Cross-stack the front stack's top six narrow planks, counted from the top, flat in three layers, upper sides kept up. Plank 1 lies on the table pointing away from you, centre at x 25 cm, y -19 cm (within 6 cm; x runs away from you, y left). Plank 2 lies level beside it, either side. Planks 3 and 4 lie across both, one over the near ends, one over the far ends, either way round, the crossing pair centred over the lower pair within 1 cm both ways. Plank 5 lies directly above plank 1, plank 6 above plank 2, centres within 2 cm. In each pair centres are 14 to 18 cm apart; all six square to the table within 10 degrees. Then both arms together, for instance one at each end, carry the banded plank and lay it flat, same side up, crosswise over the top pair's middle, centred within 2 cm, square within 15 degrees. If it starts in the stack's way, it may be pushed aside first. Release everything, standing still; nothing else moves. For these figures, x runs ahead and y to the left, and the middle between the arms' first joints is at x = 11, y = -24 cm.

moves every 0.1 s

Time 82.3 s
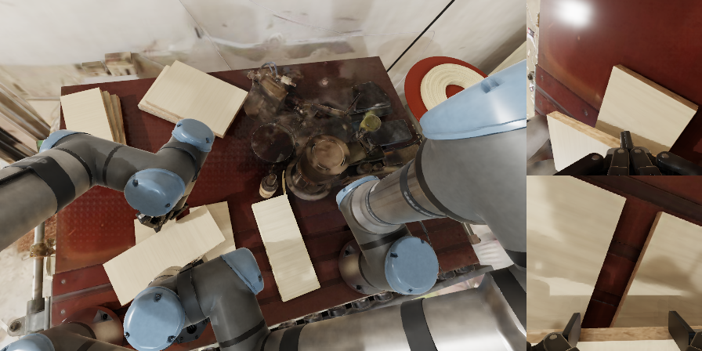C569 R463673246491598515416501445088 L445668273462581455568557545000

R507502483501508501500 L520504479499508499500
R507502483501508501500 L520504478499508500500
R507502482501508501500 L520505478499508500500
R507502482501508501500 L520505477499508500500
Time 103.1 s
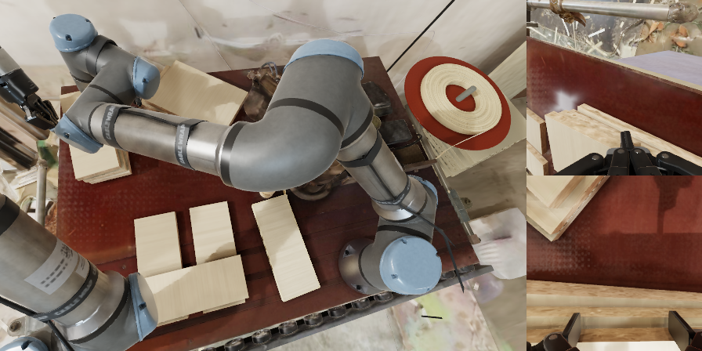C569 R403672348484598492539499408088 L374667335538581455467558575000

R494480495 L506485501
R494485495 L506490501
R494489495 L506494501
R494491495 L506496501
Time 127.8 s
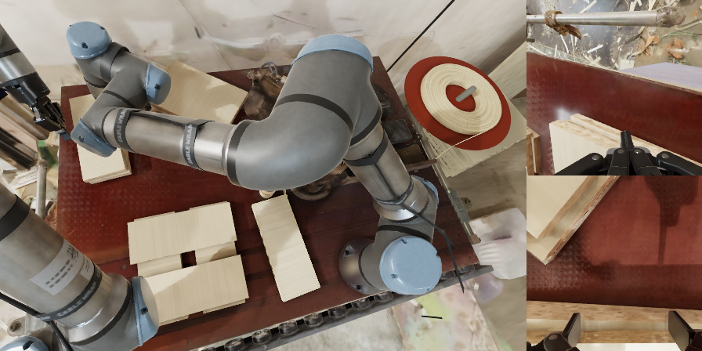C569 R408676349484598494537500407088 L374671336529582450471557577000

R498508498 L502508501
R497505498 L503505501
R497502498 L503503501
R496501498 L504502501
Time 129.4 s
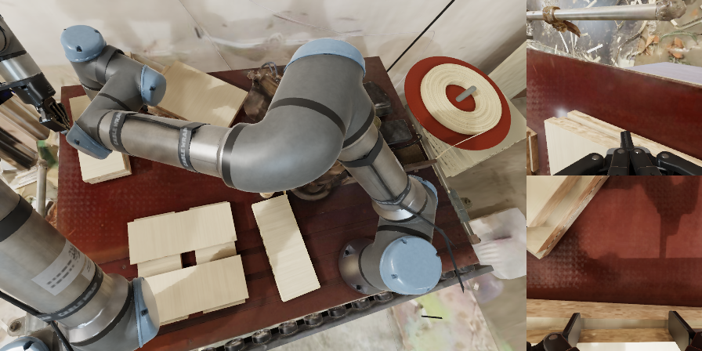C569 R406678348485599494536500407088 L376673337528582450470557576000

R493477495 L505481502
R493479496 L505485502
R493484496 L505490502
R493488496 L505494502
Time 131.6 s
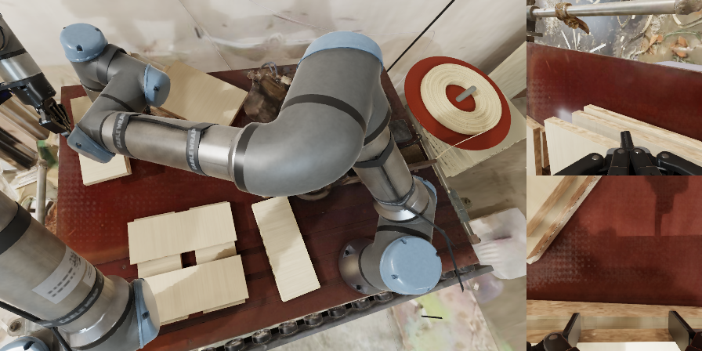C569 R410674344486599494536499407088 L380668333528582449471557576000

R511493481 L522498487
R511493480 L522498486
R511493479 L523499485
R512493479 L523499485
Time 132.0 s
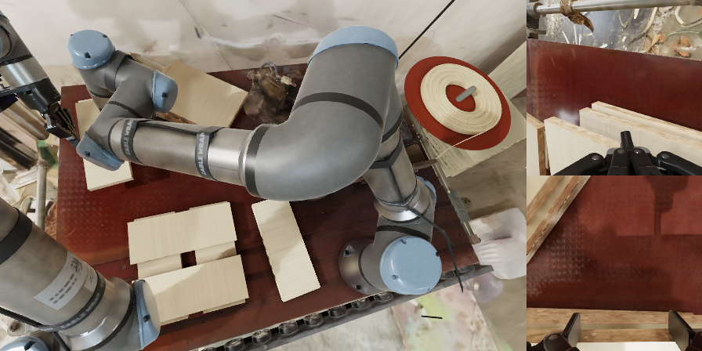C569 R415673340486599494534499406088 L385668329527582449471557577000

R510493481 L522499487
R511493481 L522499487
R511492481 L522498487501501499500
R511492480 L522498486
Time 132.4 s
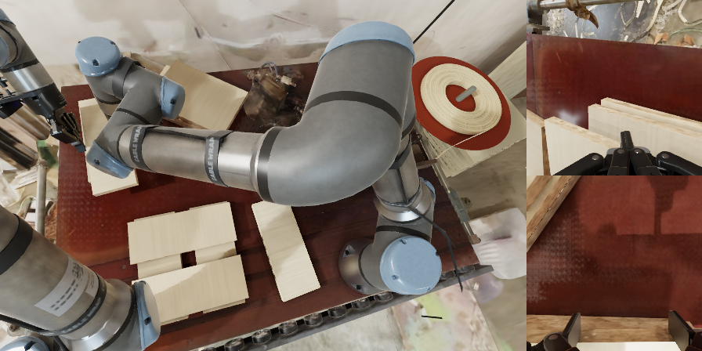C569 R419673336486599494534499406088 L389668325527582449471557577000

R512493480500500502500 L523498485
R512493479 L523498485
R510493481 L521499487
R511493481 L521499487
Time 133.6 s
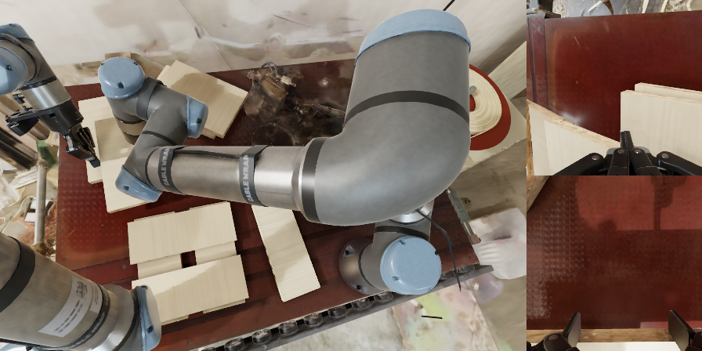C569 R431672325485599494533499405088 L401667314526582448473557577000

R512494480500500502500 L523499485
R512493480 L523499485
R510493482 L521499487
R511493482500501502500 L521499487
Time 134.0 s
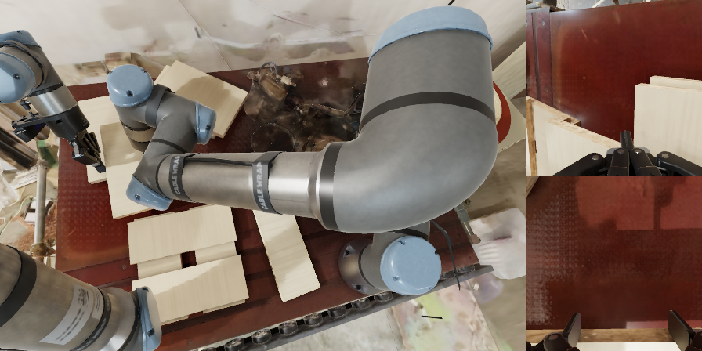C569 R436672321485599494532499405088 L405667311525582448473557577000

R511494482 L521499487501501499500
R511494481 L522499486
R512494480 L522499485
R512494480 L523499485
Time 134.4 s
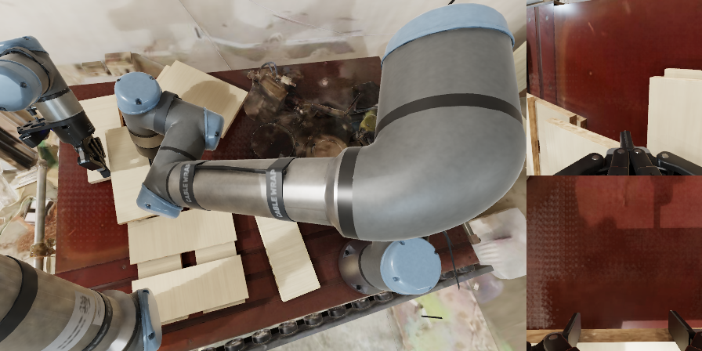C569 R440672317485599494531499405088 L409667307525582448474557578000

R511494482 L521499486
R511494482 L521499486
R511494482 L521499486
R512495481500501502500 L522500486
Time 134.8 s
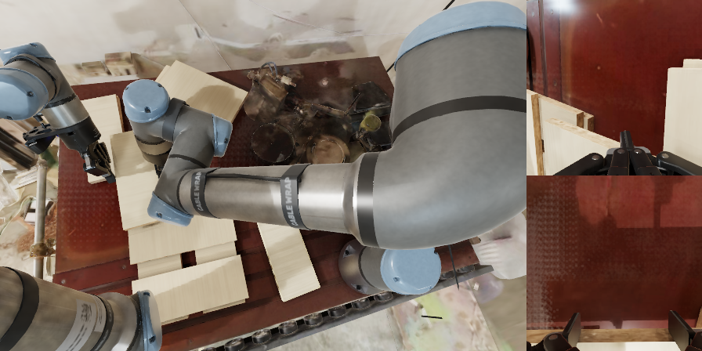C569 R444672314485599494531499405088 L413667304525582448474557578000

R512495481 L522500486
R512495480 L523500485500501499500
R511494482 L521499487
R511494482 L521499486
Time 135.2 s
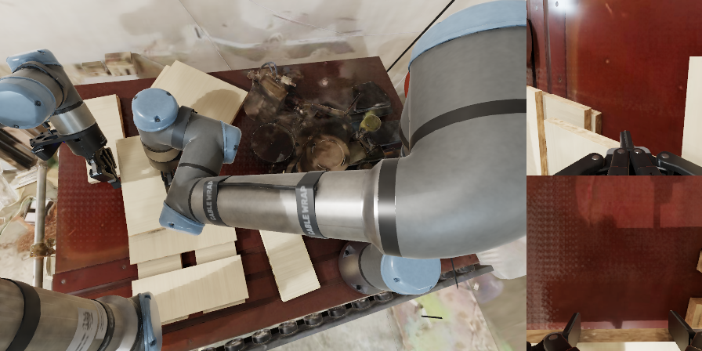C569 R448672310485599495530499405088 L417667300524582448475557578000

R511494482 L521499486
R511495481 L522500486
R512495481 L522500485
R512495481500500502500 L522500485
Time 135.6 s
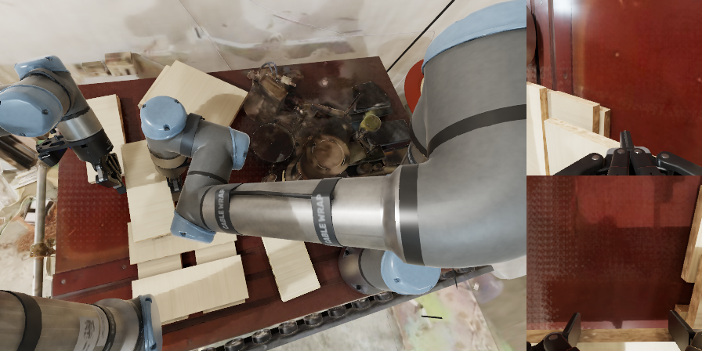C569 R451672306485599495530499405088 L421667297524582448475557578000

R511495482 L521500487
R511495482 L521500487
R511495482500501502500 L521500487501500499500
R511495481 L521500486
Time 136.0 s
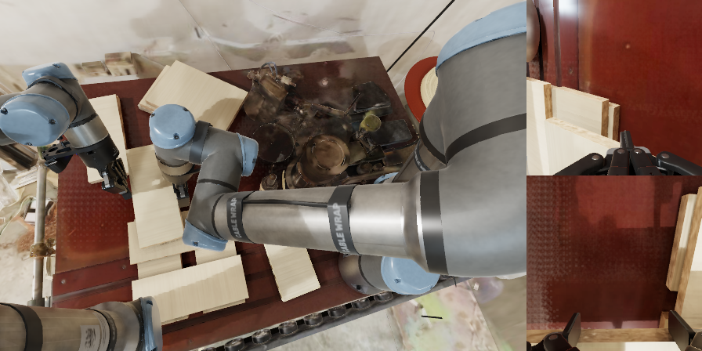C569 R455672303485599495530499405088 L425667293524582448475557578000

R512495481 L522499486
R512495481 L522499485500501499500
R511495482 L521499487
R511495482 L521500486
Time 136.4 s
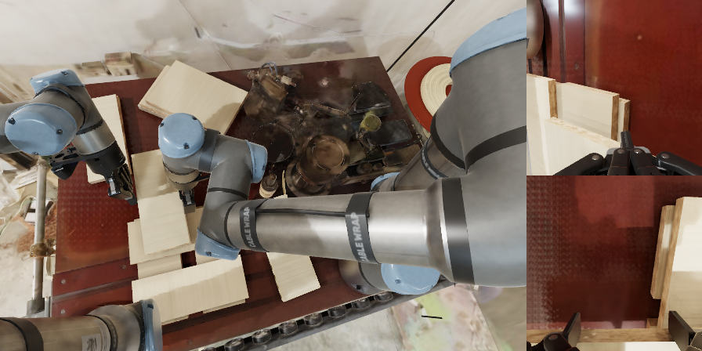C569 R460672299485599495529499404088 L429667289524582448476557578000

R511496482 L521500486
R512496482500500502500 L522500486
R512496481 L522500486
R512496481 L522500485
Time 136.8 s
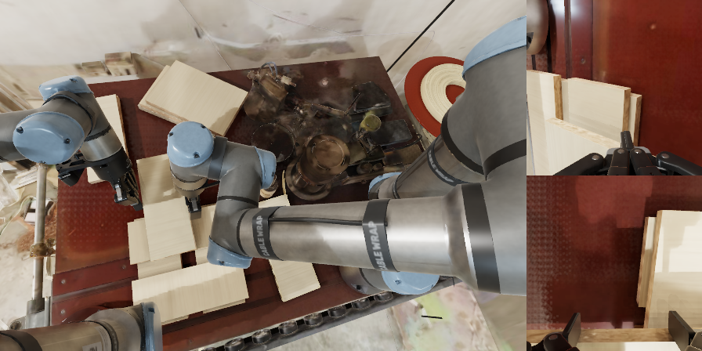C569 R464672295485599495529499404088 L433667285523582447476558578000

R511495482500501502500 L521500487
R511495482 L521500487501500499500
R511496482 L521500487
R511496482 L521500486
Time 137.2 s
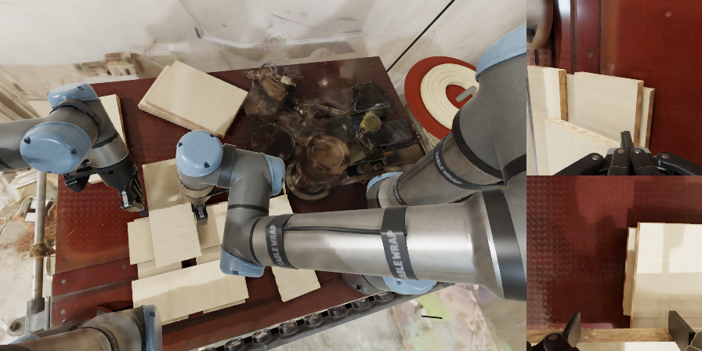C569 R468672291485599495528500404088 L437667282523582447477557578000

R512496481 L522500486
R512496481 L522500485501501499500
R511496483 L521500487
R511496483500501502500 L521500487
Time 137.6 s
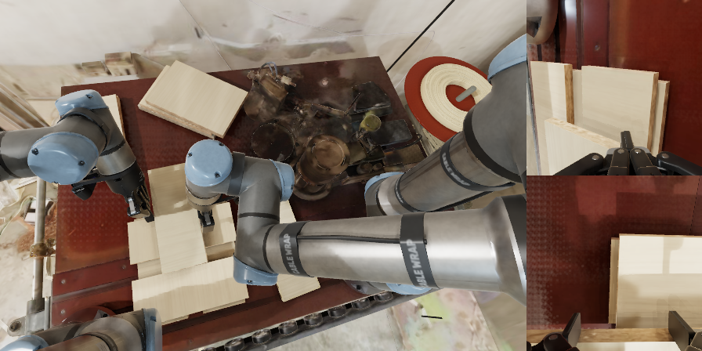C569 R472672287485599495527500404088 L442668278523582447477557579000

R511496482 L521500487
R512496482 L521501486
R512496481 L522501486
R512496481 L522501485
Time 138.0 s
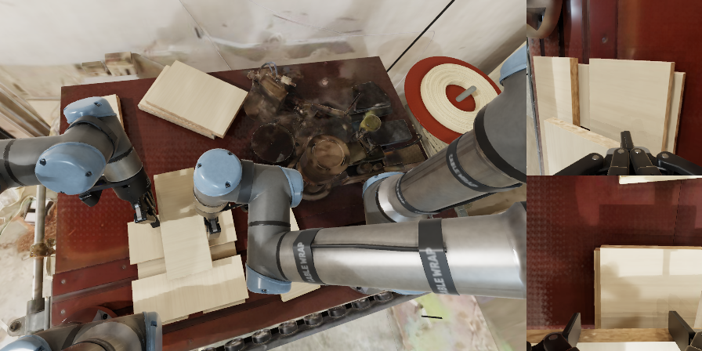C569 R477673283485599496526500404088 L446668275522582447478557579000

R511496483 L521500487
R511496483 L521500487500500499500
R511496483 L521500487
R511496482 L521500486
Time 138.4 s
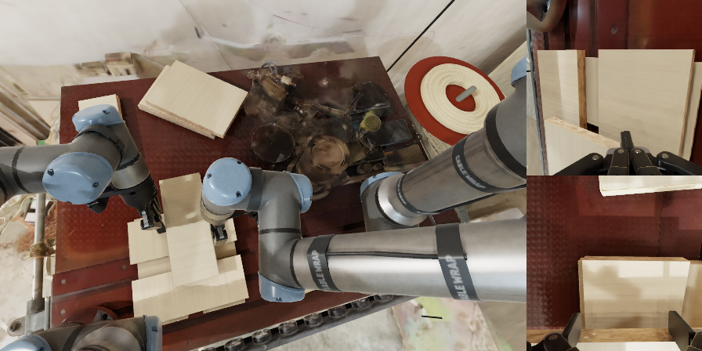C569 R481673280485599496526500404088 L450668271522582447478557579000

R512497481500501502500 L522501486
R512497481 L522501486500501498500
R511497482 L520501487
R511496482 L521500487
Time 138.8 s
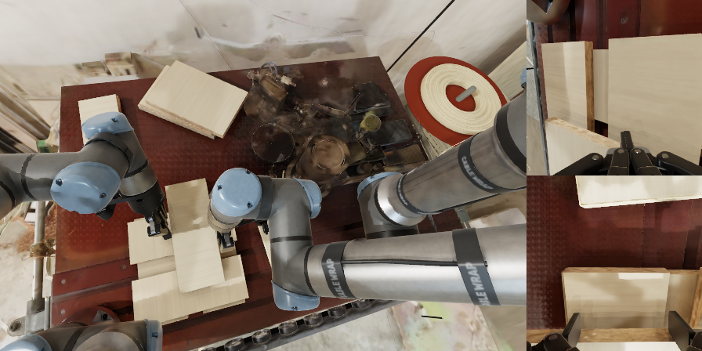C569 R485673276485599496525500403088 L454668267522581446479558579000

R511496482 L521500487
R511496482 L521500487
R512497482 L522500486
R512497481 L522500486
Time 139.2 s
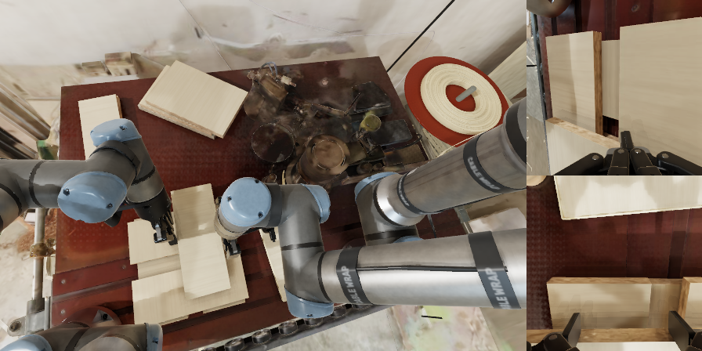C569 R489673272485599496525500403088 L458669264522581446479558579000

R511497483 L521500488
R511497482499501502500 L521500488501500499500
R511497482 L521500488
R512497482 L521501487
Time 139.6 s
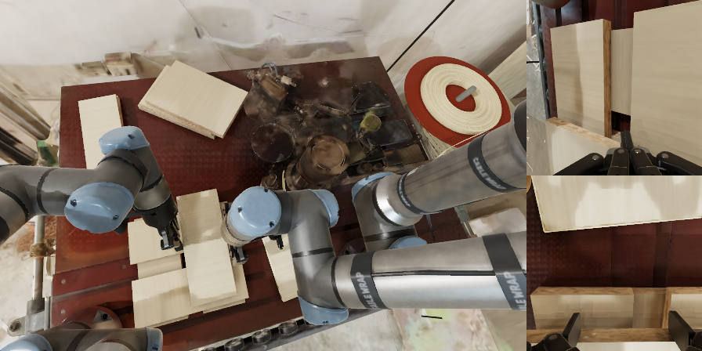C569 R493674268485599496525500403088 L462669260521581446480558579000

R512497481 L522501486
R511497482 L521500487
R509500484 L519504489
R506503487 L516507491
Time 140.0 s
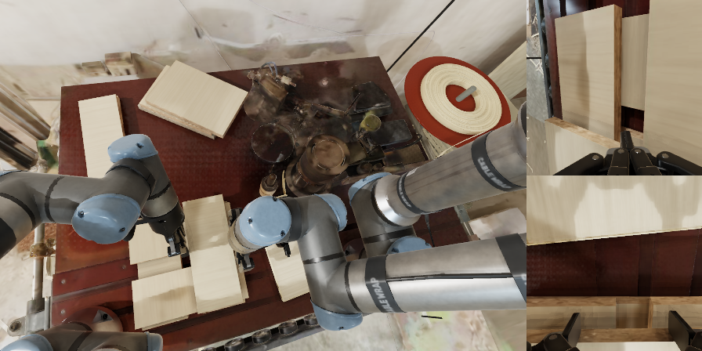C569 R497674265485599496524500403088 L465670257521581446480558579000

R503505490 L513509495
R499506493 L510510498
R497505495 L507509500
R496504496 L506507501
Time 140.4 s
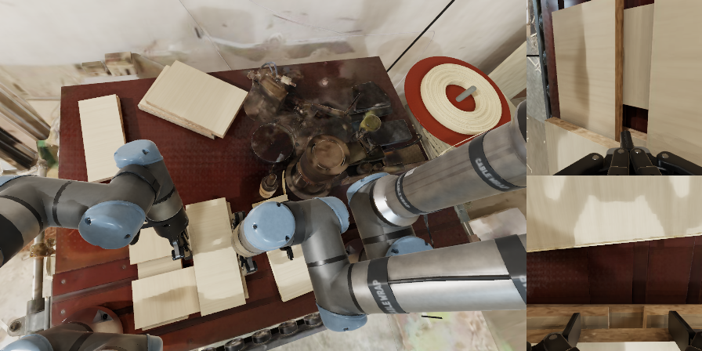C569 R498676263485599496524500403088 L467672255521582446480558579000

R496502497 L504505501
R497501498 L503503501
R499500499 L502501500
R501500499 L500500500
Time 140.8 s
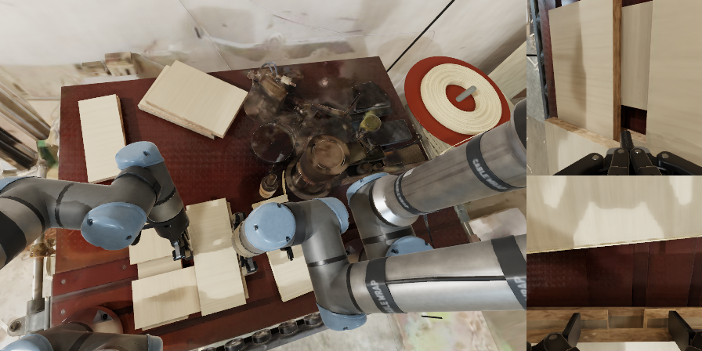C569 R498677263485599496524500403088 L467673255521582446480557579000

R502499500 L499499500
R503499500 L497499499
R504495500 L496495499
R505491500 L495491499
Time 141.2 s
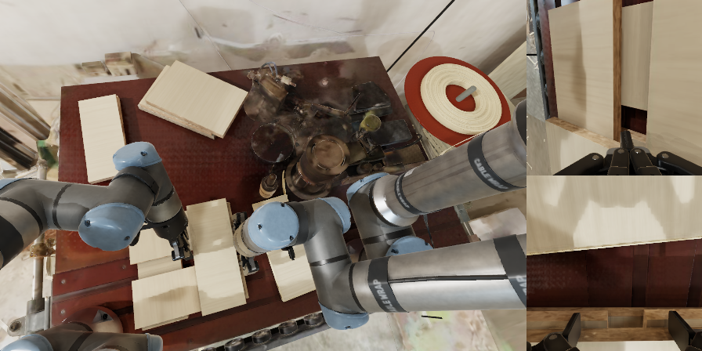C569 R499677263483599496524500403088 L467673255522582447480557579000

R504486500 L496486499
R503481500 L497481500
R501478500 L498478501
R500476499 L499477501
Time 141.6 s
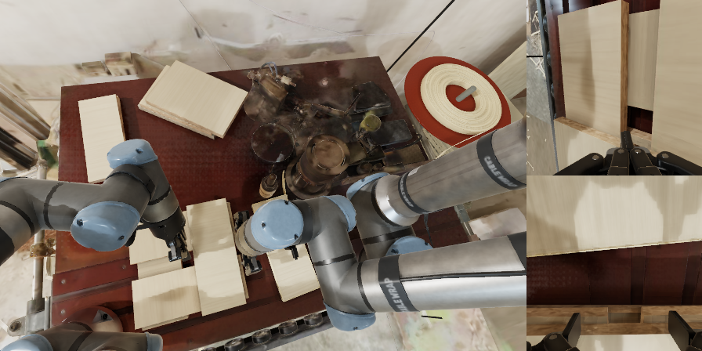C569 R500674264484599496524500403088 L466670255522581446480558579000

R500481499 L499482501
R500487499 L499487501
R499492499 L500492501
R499495499 L500496501
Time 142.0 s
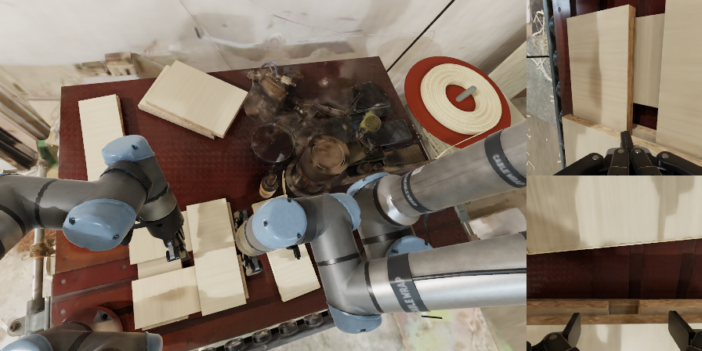C569 R500670263484599496524500403088 L466665255522581446480558579000

R499497500 L500497501
R499498500
hold
hold
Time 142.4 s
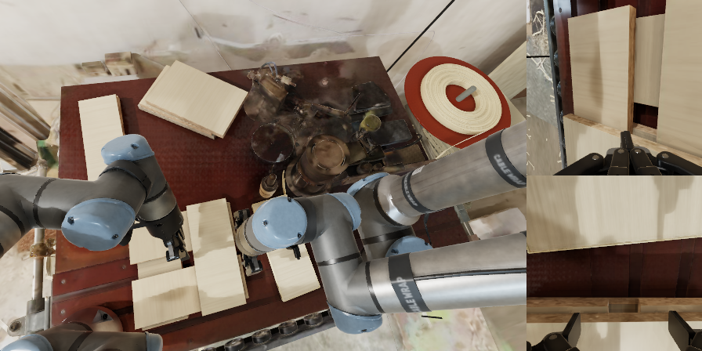C569 R500669263483599496524500403088 L466665255522582447480557579000

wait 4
R496500504 L496501504
R492500508 L491500508
R487499512 L487500512
R485499515 L484500514
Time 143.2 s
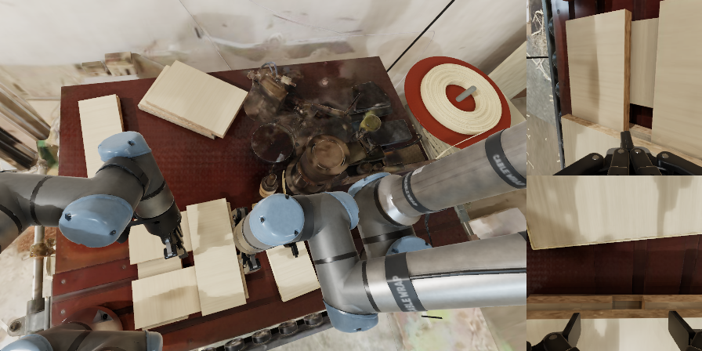C569 R499669264483598496524500403088 L465665256523582447480557579000

R483499516 L483499515
R483499517 L482499516
R482499517 L482499516
R484500516 L484499514
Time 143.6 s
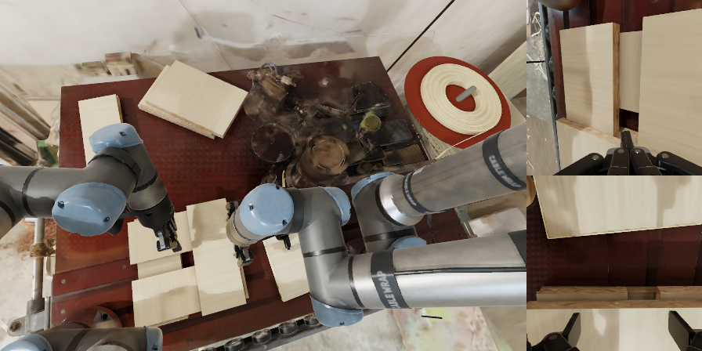C569 R495669268483598496524500403088 L461664260523582447480557579000

R484500516 L484499514
R484500516 L484499515
R484500516 L483499515
R483499517 L482499516
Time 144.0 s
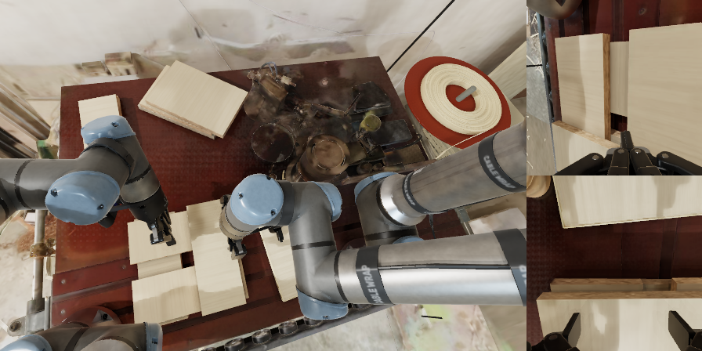C569 R490668273483598496524500403088 L456664264523582447480557579000

R483499517500499500500 L482500516
R482499518 L482500516
R482500518 L482500516
R485500516 L484499514
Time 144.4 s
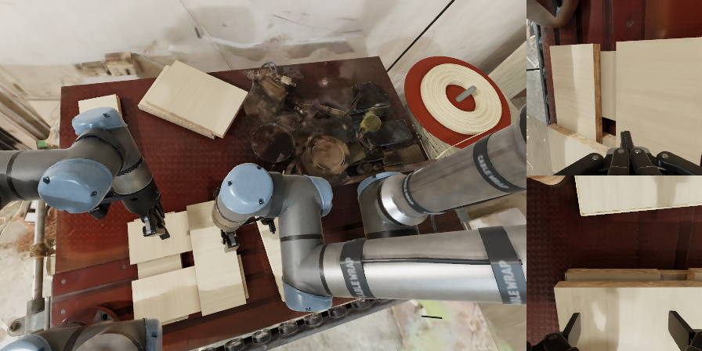C569 R486668277483598495525500403088 L452664268523582447480557579000

R485500516 L483499514499500501500
R485500516 L483499515
R484500516 L483499515
R483500517 L482500516
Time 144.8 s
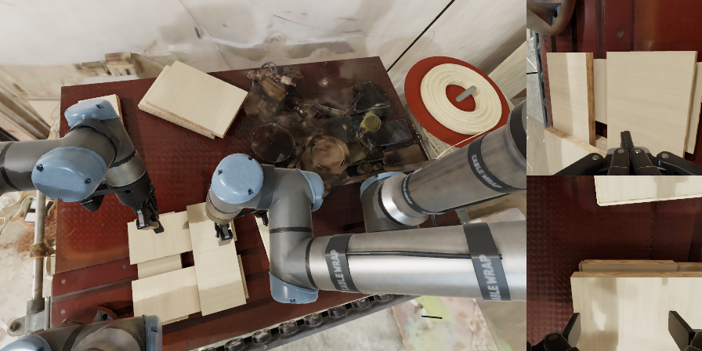C569 R482668280483598495525500403088 L448664271522582446480558579000

R483500517 L482500516
R483500518500499500500 L482500516500499500500
R483500518 L482500516
R485500516 L484500514
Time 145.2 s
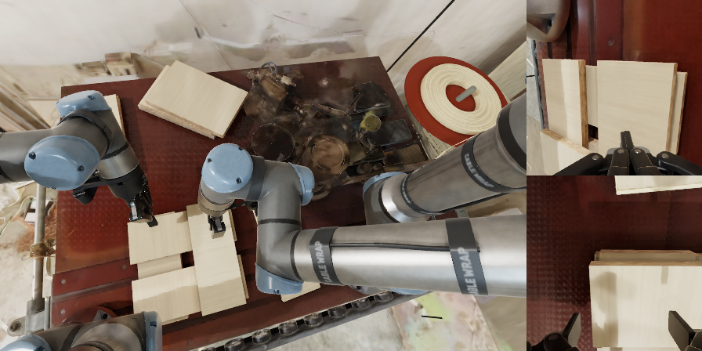C569 R478668284483598495526500403088 L444663275522582447479557579000

R485500516 L484499514
R485501516 L483499515
R484501516 L483499515
R484501517 L482500516
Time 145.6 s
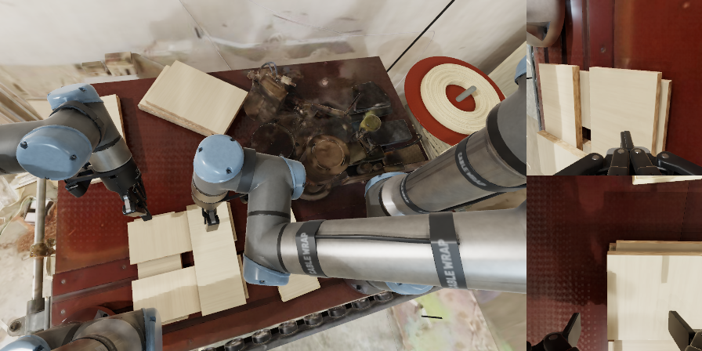C569 R474667288483598495526500404088 L440663279523582447479557579000

R483500517 L482500516
R483500518 L482500516
R483500518 L482500516
R485501516500499500500 L484500514499499501500
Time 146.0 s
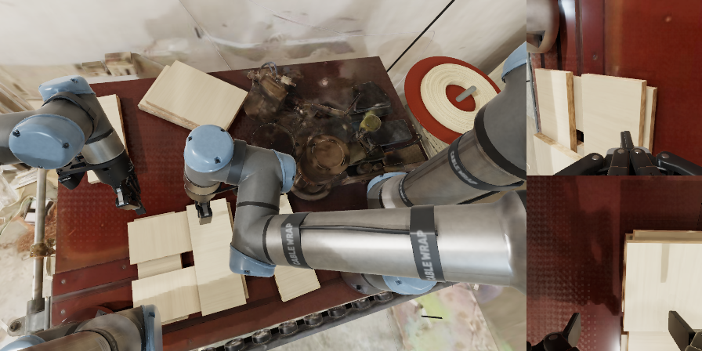C569 R470667292483598495526500404088 L436663283523582447479557579000

R485501516 L484500515
R485501516 L483500515
R484501516 L483500515
R483501517 L482500516
